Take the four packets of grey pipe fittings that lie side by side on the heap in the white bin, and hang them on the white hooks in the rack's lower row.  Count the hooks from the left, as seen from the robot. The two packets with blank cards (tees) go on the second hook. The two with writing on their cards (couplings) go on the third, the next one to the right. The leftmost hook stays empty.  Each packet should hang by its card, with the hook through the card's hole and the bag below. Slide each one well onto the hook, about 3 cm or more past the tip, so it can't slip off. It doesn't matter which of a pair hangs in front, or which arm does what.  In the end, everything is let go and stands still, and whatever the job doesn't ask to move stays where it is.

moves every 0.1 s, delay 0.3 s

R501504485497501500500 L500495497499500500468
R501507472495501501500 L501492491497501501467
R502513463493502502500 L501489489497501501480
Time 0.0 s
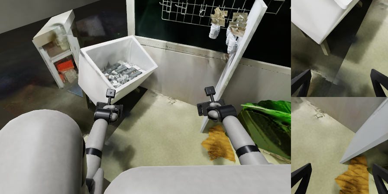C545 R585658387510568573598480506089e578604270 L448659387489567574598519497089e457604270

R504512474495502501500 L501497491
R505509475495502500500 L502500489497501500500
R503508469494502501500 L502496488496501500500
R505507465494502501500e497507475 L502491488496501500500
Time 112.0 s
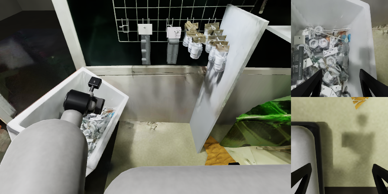C545 R592687286508599514600491502089e580600211 L440626364493578562596522483055e441600257

B516511500
B516511500
B516511500
B516510500
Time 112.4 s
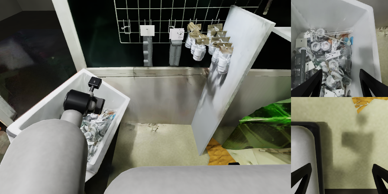C545 R592687286508599514600491502089e580600211 L440626364493578562596522483055e441600257

B515510500
B515510500
B515510500
B515510500
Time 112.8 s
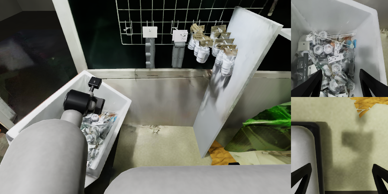C545 R592687286508599514600491502089e580600211 L440626364493578562596522483055e441600257

B516510500
B516511500
B516511500
B516511500
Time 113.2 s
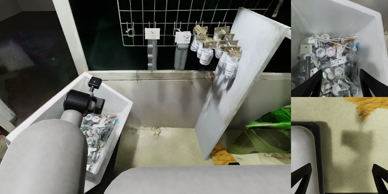C545 R592687286508599514600491502089e580600211 L440626364493578562596522483055e441600257

B516511500
B515510500
B515510500
B515510500
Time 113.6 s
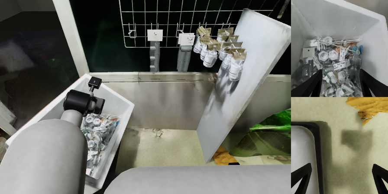C545 R592687286508599514600491502089e580600211 L440626364493578562596522483055e441600257

B511508500
B507505500
hold
hold
